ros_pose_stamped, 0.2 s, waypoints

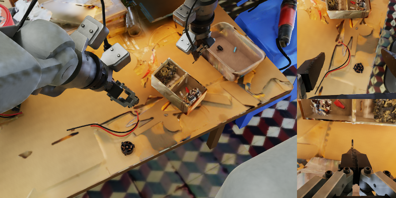R 528 -186 92, 3 -10 -99, 94 34 0, 3. L 430 91 225, 16 -44 -88, -94 -34 0, 79. Camera 29 231 845, 48 -25 -84, -45 -89 0
right_pose: {position: {x: 0.5280, y: -0.1855, z: 0.0918}, orientation: {x: 0.574, y: 0.817, z: -0.030, w: 0.042}}
right_gripper: {position: 0.0033}
left_pose: {position: {x: 0.4296, y: 0.0909, z: 0.2254}, orientation: {x: 0.793, y: -0.559, z: 0.198, w: 0.139}}
left_gripper: {position: 0.0794}

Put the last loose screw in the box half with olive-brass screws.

right_pose: {position: {x: 0.5286, y: -0.1508, z: 0.0902}, orientation: {x: 0.574, y: 0.818, z: -0.030, w: 0.042}}
right_gripper: {position: 0.0000}
left_pose: {position: {x: 0.4295, y: 0.0912, z: 0.2251}, orientation: {x: 0.794, y: -0.558, z: 0.198, w: 0.139}}
left_gripper: {position: 0.0803}
